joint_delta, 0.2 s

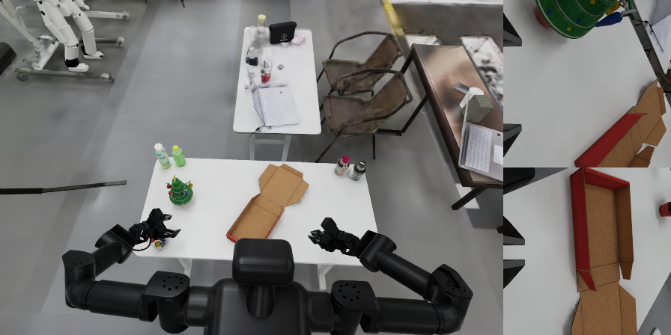R joints -63 -91 99 -128 -56 15 11, 343 -245 157, 41 58 -71, 82 -58 0, 15. L joints -55 85 -104 -91 58 -17 -25, 394 385 106, 51 -59 -63, -77 -64 -2, 77. Camera -103 28 1376, 55 1 -84, 3 -100 1

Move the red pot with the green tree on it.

R500500500500500500500501 L522501488457543483603506
